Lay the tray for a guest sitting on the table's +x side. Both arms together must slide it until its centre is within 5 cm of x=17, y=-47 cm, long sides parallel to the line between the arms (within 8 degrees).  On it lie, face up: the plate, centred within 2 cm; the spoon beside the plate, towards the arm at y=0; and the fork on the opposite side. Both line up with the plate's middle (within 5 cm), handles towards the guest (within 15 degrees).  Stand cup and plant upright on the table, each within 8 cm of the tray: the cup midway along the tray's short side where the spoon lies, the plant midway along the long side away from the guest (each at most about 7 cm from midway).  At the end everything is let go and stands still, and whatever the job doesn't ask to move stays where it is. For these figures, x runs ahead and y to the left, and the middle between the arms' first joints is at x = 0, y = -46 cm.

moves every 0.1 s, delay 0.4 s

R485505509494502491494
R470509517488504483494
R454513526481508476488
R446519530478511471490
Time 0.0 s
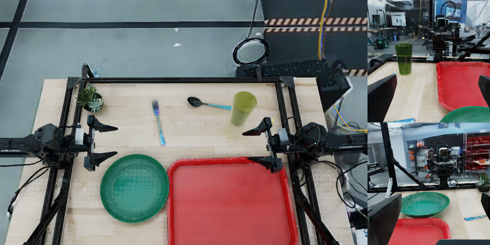C565 R542711327401492492491505599080 L442715331600497509509496401080

R442520534477516470485
R442521534478520470490
R442520535480525472485
R443520536482528473490
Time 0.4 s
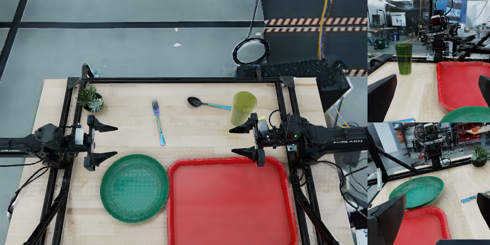C565 R528716335402518499504524597069 L442715331600497509509496401080

R443519535485531476485
R444518535488533477490
R448517534492533480486
R452515531495532482491
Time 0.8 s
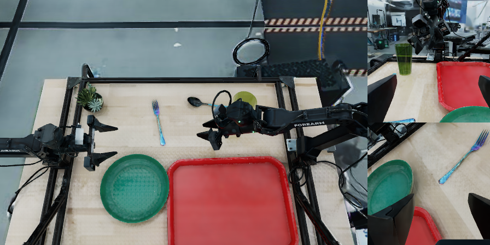C565 R505726348421559515545541579051 L442714331600497509509496401080

R462512524498526487491
R470509518500521491495
R484505510500511495500
R496502504500504498500
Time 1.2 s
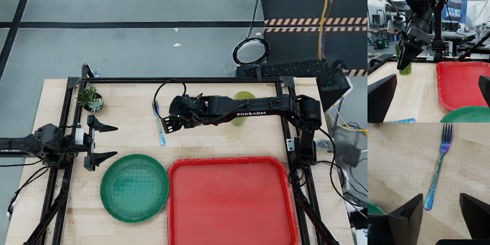C565 R483735362454582534585529544034 L442715331600497509509496401080

hold
hold
hold
hold
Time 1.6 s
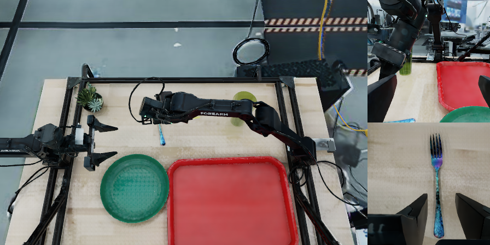C565 R474738368474587542596519521027 L442715331600497509509496401080

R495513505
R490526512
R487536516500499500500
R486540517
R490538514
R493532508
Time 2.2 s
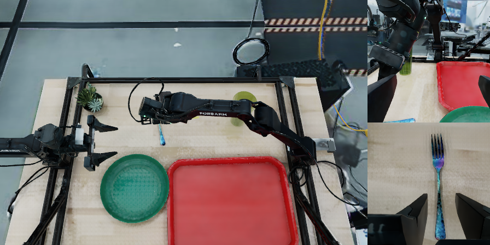C565 R473741369473587542596519521027 L442715331600498509509496401080

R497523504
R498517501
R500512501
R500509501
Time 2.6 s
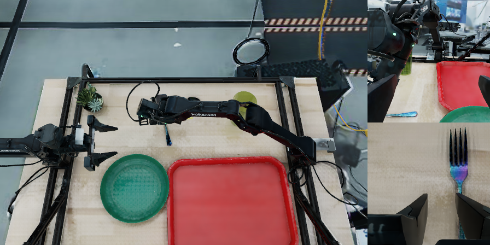C565 R469757375473587542596519522027 L442715331600498509509496401080

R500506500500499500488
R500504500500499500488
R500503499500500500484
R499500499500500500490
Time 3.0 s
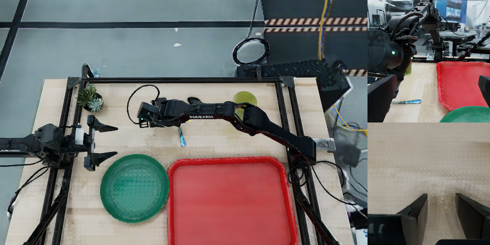C565 R468763376473587542596519522027 L442715331600498509509496401080

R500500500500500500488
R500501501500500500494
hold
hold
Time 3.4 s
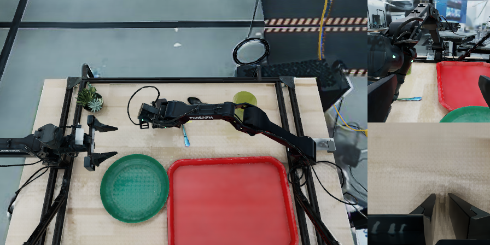C565 R468765375473587542596519523008 L442715331600498509509496401080

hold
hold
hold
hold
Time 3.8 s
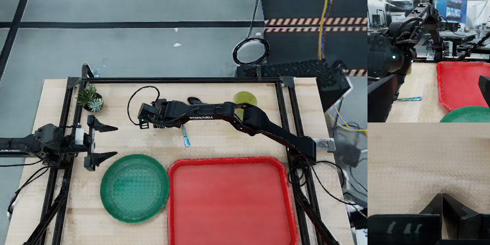C565 R468765375473587542596519523000 L442715331600497509509496401080

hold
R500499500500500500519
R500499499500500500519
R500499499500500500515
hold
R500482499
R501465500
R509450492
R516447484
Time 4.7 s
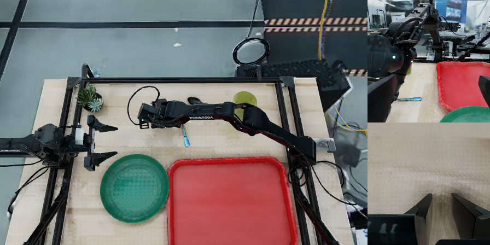C565 R468765375473587542596519523018 L442715331600497509509496401080

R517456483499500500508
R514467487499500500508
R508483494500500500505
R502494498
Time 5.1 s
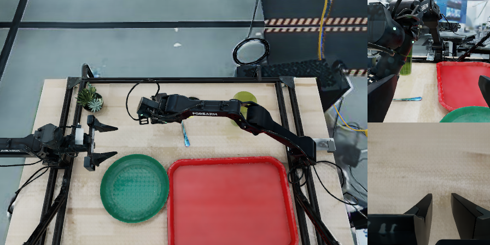C565 R470750374473587542596519523018 L442714331600497509509496401080

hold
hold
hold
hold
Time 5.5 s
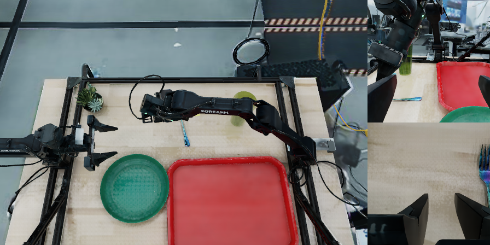C565 R474738369473587541595519523026 L442714331600497509509496401080

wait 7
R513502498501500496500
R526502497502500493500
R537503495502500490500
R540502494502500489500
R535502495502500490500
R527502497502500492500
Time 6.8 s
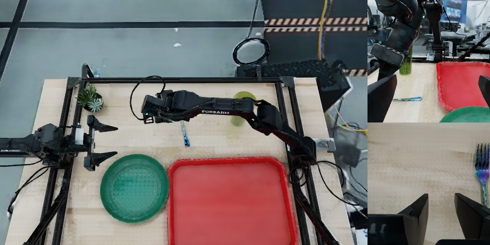C565 R477739369476587542596516523026 L442714331600497509509496401080

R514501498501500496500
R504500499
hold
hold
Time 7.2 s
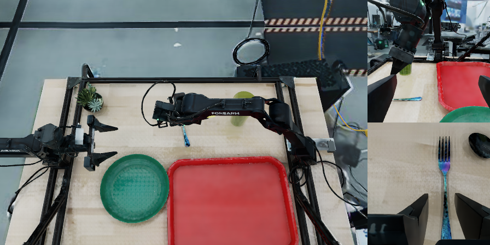C565 R492739367488589545597502523026 L442714331600497509509496401080

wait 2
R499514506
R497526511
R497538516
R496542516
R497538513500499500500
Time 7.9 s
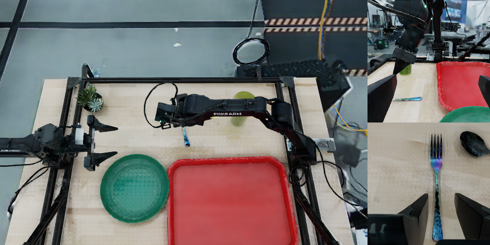C565 R494740367489588545597500523026 L442714331600497509509496401080

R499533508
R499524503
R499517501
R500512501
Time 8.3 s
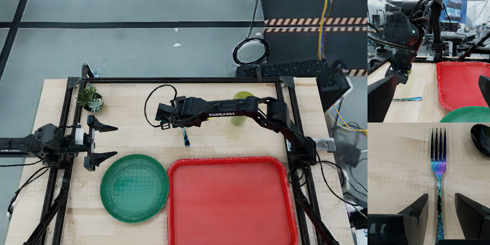C565 R493754373489588545597500523026 L442714331600497509509496401080

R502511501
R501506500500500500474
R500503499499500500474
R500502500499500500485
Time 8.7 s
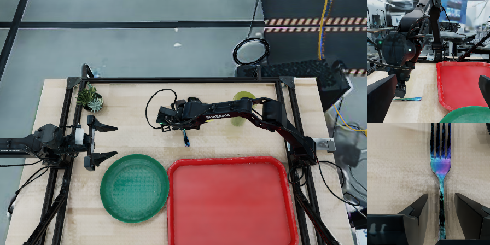C565 R492763374489588545597500524026 L442714331600497509509496401080

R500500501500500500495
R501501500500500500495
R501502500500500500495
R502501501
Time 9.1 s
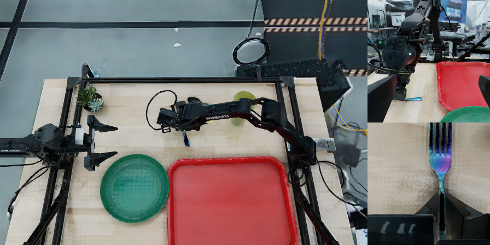C565 R492765374489588545597500524005 L442714331600497509509496401080

hold
hold
R502487498
R504474497
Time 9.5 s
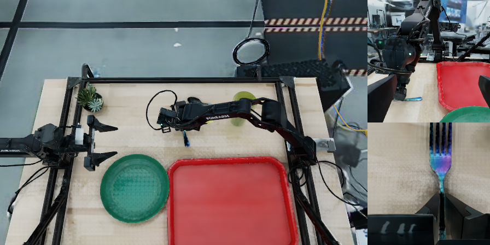C565 R492765374488588545597500524005 L442714331600497509509496401080

R515471484500487500496
R526474473500475500495
R535487462501462500495
R540498458501456499496
R542502456501453499496
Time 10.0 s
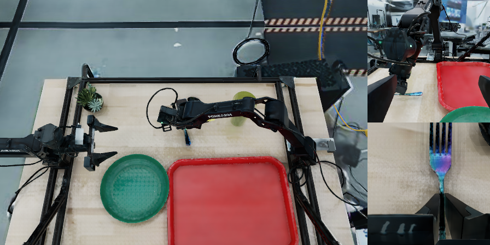C565 R494758373488588545597500526005 L442714331600497509509496401080

R542502454501453500496
R543501454501454500495
R543501454501454500496
R544502454501453500495
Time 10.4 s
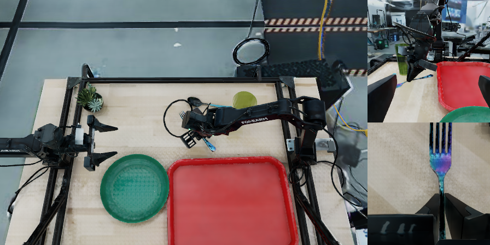C565 R508754358467589533570500571005 L442714331600497509509496401080

R544501454500453500496
R545501454500453500496
R545501455500454500495
R545501455501454500495
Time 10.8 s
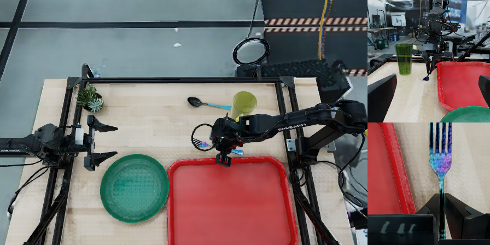C565 R526753340454589506513500599005 L442714331600497509509496401080

R546501454501453500495
R547501454500453500496
R547500455500454500496
R546501456501455500495
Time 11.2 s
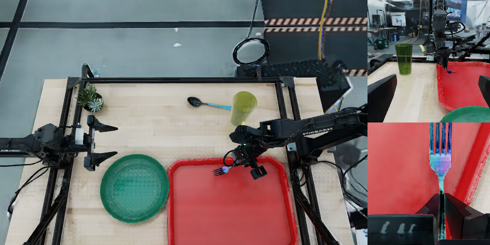C565 R544753321460589477450500587005 L442714331600497509509496401080

R545501458501456499496
R535510467500467500495
R526520476499477500495
R513522488500489500496
